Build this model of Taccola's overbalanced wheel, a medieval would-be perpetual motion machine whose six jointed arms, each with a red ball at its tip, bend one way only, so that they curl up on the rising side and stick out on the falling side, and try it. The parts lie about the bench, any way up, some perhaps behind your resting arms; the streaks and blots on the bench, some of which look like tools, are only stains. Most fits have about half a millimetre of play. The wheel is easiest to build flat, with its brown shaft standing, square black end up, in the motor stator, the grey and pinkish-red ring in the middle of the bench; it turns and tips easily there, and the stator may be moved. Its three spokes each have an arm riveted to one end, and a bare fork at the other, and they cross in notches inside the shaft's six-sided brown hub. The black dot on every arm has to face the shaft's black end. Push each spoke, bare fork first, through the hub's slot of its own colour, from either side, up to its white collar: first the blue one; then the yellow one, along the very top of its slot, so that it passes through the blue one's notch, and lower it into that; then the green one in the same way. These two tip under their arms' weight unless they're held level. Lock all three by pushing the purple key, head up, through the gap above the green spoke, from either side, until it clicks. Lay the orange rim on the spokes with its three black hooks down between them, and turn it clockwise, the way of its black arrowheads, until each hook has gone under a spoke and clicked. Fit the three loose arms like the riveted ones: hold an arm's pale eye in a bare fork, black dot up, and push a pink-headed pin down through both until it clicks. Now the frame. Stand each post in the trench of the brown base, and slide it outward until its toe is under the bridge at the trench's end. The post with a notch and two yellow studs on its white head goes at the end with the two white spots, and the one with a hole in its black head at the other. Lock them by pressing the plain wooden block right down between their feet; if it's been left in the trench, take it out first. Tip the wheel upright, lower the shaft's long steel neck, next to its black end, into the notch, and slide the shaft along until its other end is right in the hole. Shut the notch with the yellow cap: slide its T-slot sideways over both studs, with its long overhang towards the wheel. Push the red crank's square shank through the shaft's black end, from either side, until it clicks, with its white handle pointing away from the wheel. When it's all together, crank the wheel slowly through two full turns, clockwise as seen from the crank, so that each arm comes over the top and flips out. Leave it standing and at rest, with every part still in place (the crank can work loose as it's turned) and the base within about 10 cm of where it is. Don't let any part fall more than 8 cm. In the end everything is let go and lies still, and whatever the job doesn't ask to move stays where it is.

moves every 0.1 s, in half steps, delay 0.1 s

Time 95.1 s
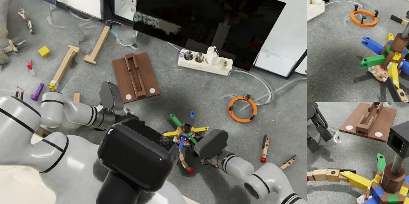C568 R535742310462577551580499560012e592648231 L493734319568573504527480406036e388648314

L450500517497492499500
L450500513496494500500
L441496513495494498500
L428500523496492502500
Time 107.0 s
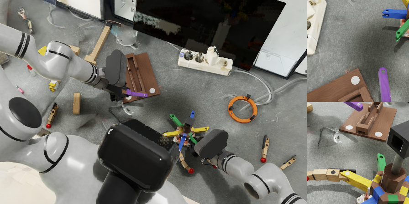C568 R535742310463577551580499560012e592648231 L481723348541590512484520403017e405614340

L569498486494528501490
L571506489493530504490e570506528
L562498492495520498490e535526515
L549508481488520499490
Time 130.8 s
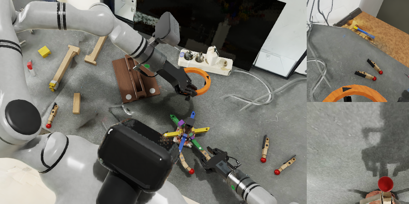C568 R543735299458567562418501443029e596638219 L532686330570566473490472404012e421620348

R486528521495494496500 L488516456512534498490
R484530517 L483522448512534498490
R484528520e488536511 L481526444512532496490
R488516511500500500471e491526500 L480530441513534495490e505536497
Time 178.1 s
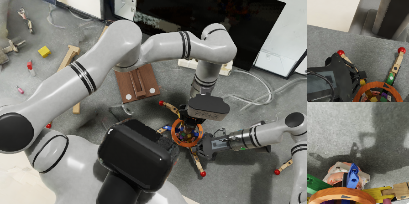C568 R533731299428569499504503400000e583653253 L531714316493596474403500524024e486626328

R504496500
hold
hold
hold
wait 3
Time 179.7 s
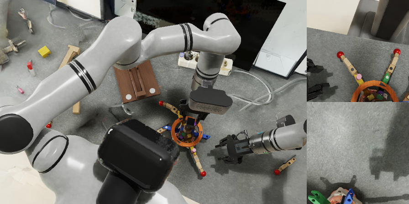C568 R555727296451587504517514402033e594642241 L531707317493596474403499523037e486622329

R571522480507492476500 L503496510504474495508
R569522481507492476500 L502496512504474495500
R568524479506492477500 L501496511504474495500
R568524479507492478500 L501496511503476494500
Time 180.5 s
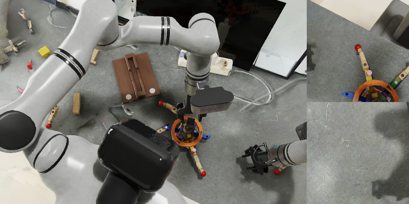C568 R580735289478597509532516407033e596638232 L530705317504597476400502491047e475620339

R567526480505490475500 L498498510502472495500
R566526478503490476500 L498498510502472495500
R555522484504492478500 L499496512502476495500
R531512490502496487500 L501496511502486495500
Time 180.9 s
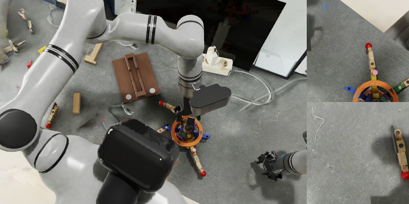C568 R593740286495599511541512409033e597638228 L530705317511597477404505471047e468620343

R523510492501494488500 L501498511502486495500e481510510
R530512493500492484500 L502498508500482496500e480510509
R528514489500492484500 L500500509501484497500
R523510492502494487500 L503498510501486497500
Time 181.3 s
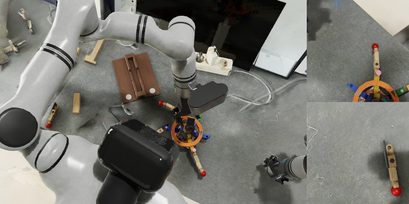C568 R599743284505599512546508411033e597638226 L529705317516596478408506461047e464621345

R518508495502496490500 L502498508501488497500
R512506496499498494500 L502498508503492496500
R508504498500494491500 L502498508500490496500
R510506497501492488500 L502498508500484496500
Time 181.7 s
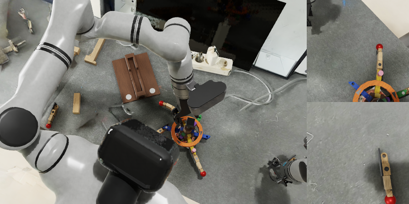C568 R603744283511599513549506413033e596638224 L529705317519596479412507454047e462621346

R510506497501492486500 L500498509500482496500
R512506496500492484500 L502498508500484496500
R507506496499492489500 L501498511500486496500
R503504496500496496500 L502498508501494497500
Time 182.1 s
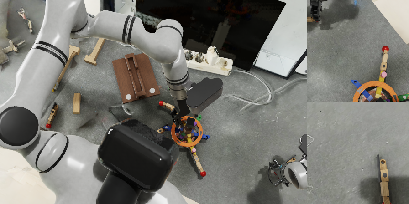C568 R606745282521597514554501416033e596639224 L528705317523595480418508444047e458621347

L503498510
L505498509
L504498507
L506498506
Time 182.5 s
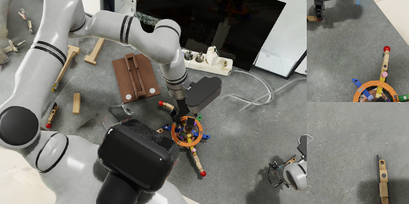C568 R606745282522597515555500416033e596640224 L528704317524595480419508442047e457621347

L506498506
L504498507
L503498505
L503498505
L503498505
L503498505
L503498505
L503500505
L502500504
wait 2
R526504518
R549506533
R545502533501502497500
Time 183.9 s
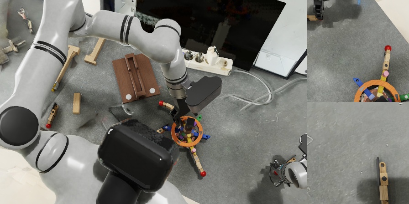C568 R609746283522597514555500417033e596640225 L528704318524595481419509442047e457621347

R532506530
R530510527
R531508524
R520506521
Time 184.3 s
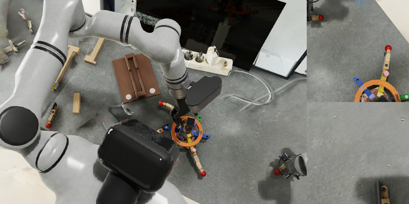C568 R617748289523596514555499416033e595641231 L528704318524595481419509442047e457621347

R512512514
R506516508
R503514505
R503512505
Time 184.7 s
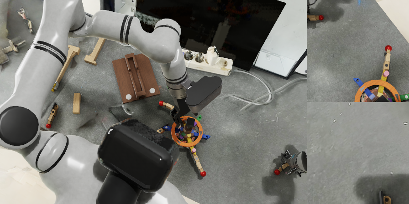C568 R620750291523596514554500416033e594643233 L528704318524595481419509442047e457621347

R505512504
R504510503
R502508504
R502508504
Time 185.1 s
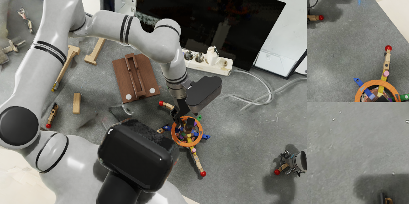C568 R620752291523596514554500416033e594645234 L528704318524595481419509442047e457621347

R501506502500498500467
R501502502499498498467
R503500501500500500480
R503498501500500500486
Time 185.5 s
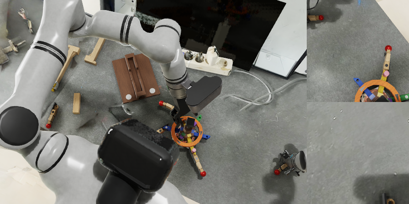C568 R620754292523596514555499417015e593645235 L528704318524595481419509442047e457621347

R502498499500502500486
R502500499500500500486
hold
hold
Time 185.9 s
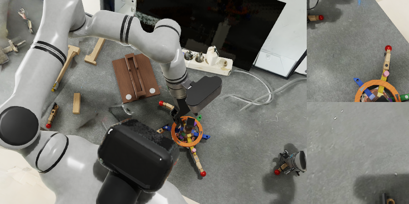C568 R620754292523596515555500417015e593645235 L528704318524595481419509442047e457621347

hold
hold
R502476499 L496500502498484505476
R502454499 L494502501498468510476
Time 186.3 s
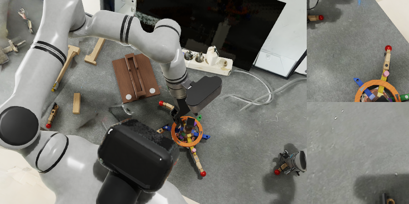C568 R620753292522596514555500417015e593645235 L528704318524595481420508440043e457621347

R504466503489458492490 L484504504499466512485
R505488502479414486490 L478506505498466513500
R497498504477402487490 L469508510498464513500
R505496504479404486490 L464508510498466510500
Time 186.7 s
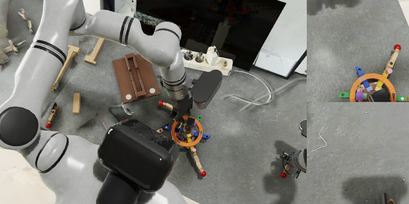C568 R620749291522597514584488448015e595640235 L525705319520597485439501421024e457619347

R505496504478404485490 L456512512499464512500
R504496503478404485490 L451514515499464512500
R500496504479404486490 L447514515500466509500
R498496505479404486490 L441514518500464509500
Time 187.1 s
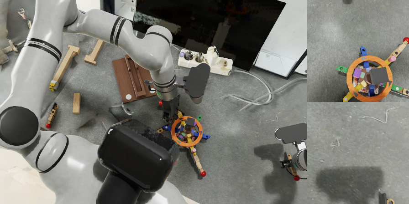C568 R621749291523596513594475522015e596637237 L516708321516598489463496407024e453618348

R489478508486432499490 L435516519501462511500e458508507
R477460512490462510490 L432518521501462511500e454510507
R463456520493472513490 L429520520500466509500
R446462522494472514490 L429518520502466508500
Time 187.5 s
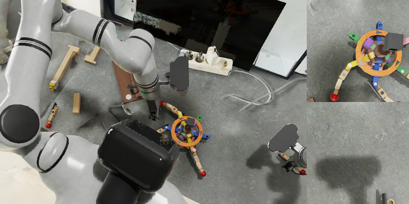C568 R617744292515598512574480564015e597633238 L503711324512599493490494401024e445618350

R456476515497482511490 L453512514503478505500
R457482516498486508490 L457512514502482504500
R443482517496480509490 L448514514500476504500
R434480524498478510490 L442516515501474506500
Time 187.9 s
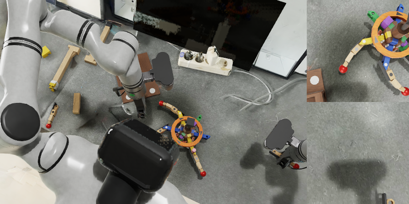C568 R607739295506599511565488575015e597630241 L493714327510599496509495401024e436618350

R431484523498478510490 L445514516503476505500
R430488522497478511490 L442514515503476505500
R426488526497478511490 L440516516501474506500
R426492524499478512490 L439516517503474505500
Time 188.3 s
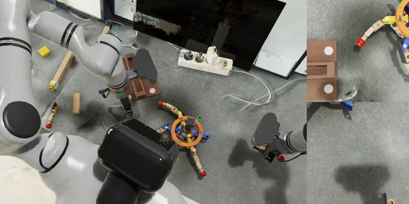C568 R594736300497600509553494584015e596630245 L481717330506600499528497404024e428618349

R425494524499478512490 L437516518503474505500
R427496521499478512490 L436516516503474505500
R426498524501476511490 L437518522503472505500e446508484
R432504521499476512490 L435522526503472505500e444508480
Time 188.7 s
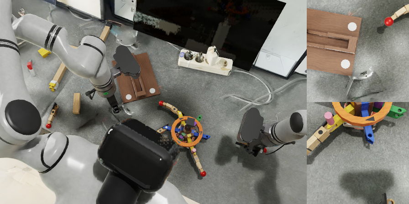C568 R579735304488599508539497592015e594631250 L469720334503600502546500411024e418617347

R438504520499478512490 L438522524503474505500
R448508517502480512490 L439520521504476503500
R454514511502480512490 L438518520504474503500
R459514508501482511490 L436518516503476505500
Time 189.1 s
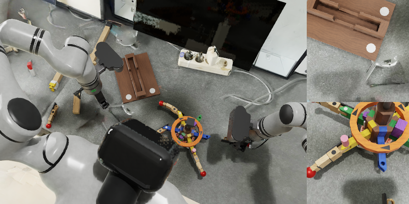C568 R568737308479598506524499597015e591635254 L457724339500600505562504421024e409618343

R472508506501488506490 L460510510502486504500
R480508506 L468508508503488501500
R487510505 L470508507503486501500
R488510504 L466508505501488502500
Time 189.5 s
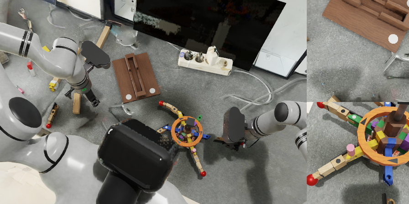C568 R563739309475597505517499599015e589638256 L449726341498600506569506428024e404617340

R491508505 L474506503501490502500
R493508504 L477504503501492502500
R493506504 L483504502501494502500
R495506503500498500490 L483504502501494502500
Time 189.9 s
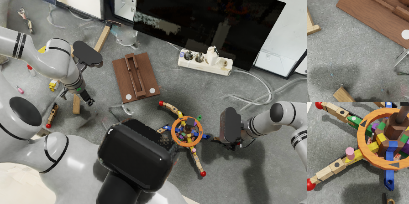C568 R561741309474597505517499599015e588639257 L444727342497600507575507434024e400616338

R495504503 L485504501500494500500
R495504503 L485504501500494500500
R495504503 L486504503501494502500
R496502502 L490502503
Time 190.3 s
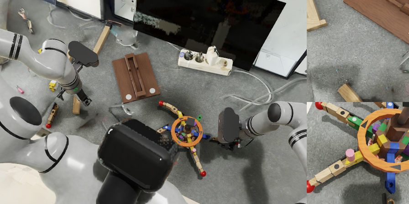C568 R560742310474596505516499599015e588640257 L441728342496600508577508437024e399616336

L496502500
hold
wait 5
R496500500501504502490
R492500498502508504490
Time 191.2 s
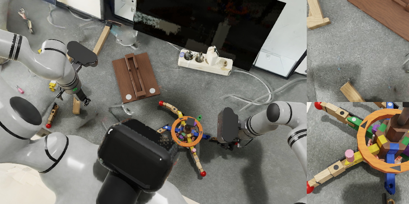C568 R559742310474596505517499599015e588640257 L440728343496600508578508438024e398616336

R492500498
R492500502
R490498503
R488498504
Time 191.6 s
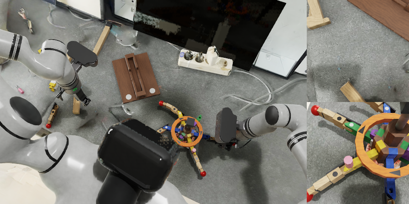C568 R557742310473596507520499598015e588640257 L440728343496600508578508438024e398616336

R487500505
R488500504
R488500502
R488500504
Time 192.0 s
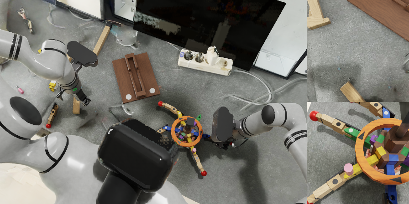C568 R555742311473596507520499598015e587640257 L440728343496600508578508438024e398616336

R488500504
R492500502
hold
hold
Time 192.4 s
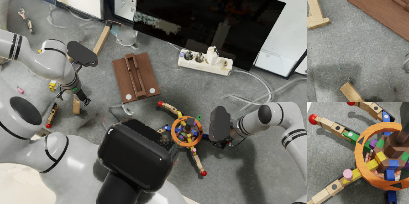C568 R553742311473596507520498598015e587641258 L440728343496600508578508438024e398616336

hold
R502500504501496502490
R504502507499494503490
R503502505
hold
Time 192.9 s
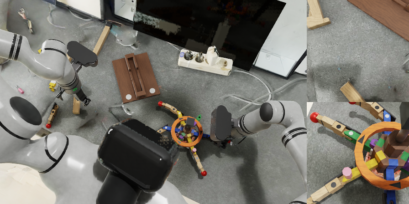C568 R554742312472596506517499599015e586641259 L440728343496600508578508438024e398616336

hold
hold
hold
R500500500500500500514 L492500502502484499500
R500500500500500500510 L487502505504468498500
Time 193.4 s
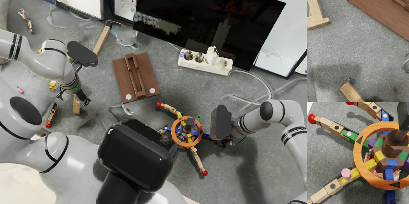C568 R554742312472596506517499599016e586641259 L440728343496600508580508440024e398616336

R500500500500500500507 L470506507501464497500
L457508509501464497500
R508472498 L440510514502460499500
R516444496 L433512515504462498500
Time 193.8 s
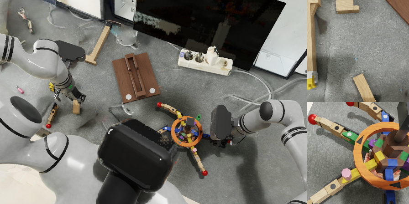C568 R553741312472596506517499599024e586640259 L434730344496600508593507463024e394615332

R516428500501504497524 L433512515502466499500
R512426501497510495524 L437512513502470499500
R505430502497510495515 L446510513502474499500
R500430504497510495500 L443510512502474499500
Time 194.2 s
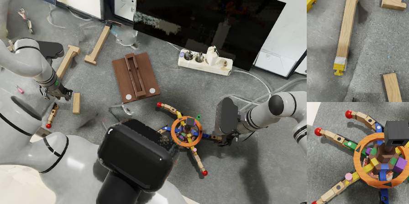C568 R555728311474596505522500598046e590632258 L421732348495600508599506486024e389612327

R492430502496512493500 L440510516502474499500
R489428506496512493500 L438512515502474499500
R480432506496512493500 L441512513502474499500
R471436509495516491500 L439512512502474499500
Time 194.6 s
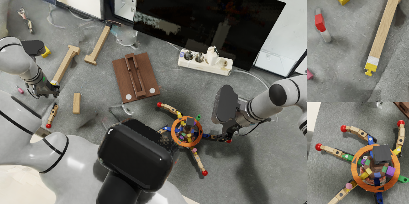C568 R553714312478597504532503595048e590623260 L409735351494599509600506505024e386611323

R464438508495514491500 L440510511502474499500
R456446512497516490500 L439512512502472499500
R446456513496520488500 L439512512503470496500
R448466512497516490500 L449512511503474496500
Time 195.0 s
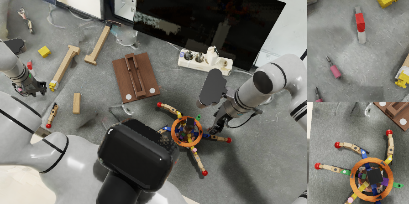C568 R545702314485599504546504589048e585615266 L396737354493599509597505524024e385611320

R450482509497516490500 L455510508501474497500
R455494506495518491500 L460510510503474496500
R457498509497514490500 L464510508502476499500
R476500506499510494500 L479506502500486500500
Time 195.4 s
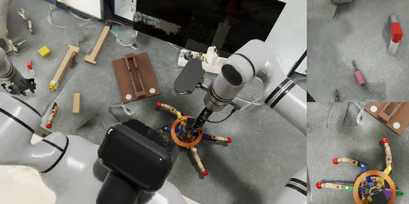C568 R535699316492600502558503581048e577611275 L386739356493599509591503542024e383613318

R484508504499510494500 L484504504501486497500
R490514503498514492500 L482504505504484498500
R486514503499510494500 L480506501502484499500
R490512503500510496500 L486504503502488499500
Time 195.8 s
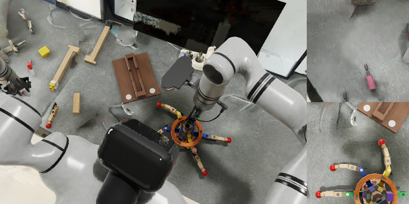C568 R532701316497600501565501576048e572611279 L382740357492599509586502552024e382615317

R493512504500510496500 L488502504500488500500
R493508504498506496500 L492502502499492498500
R496502502499534498500 L493502504501484497500e495510491
R500500500500566500500 L489504501504472498500
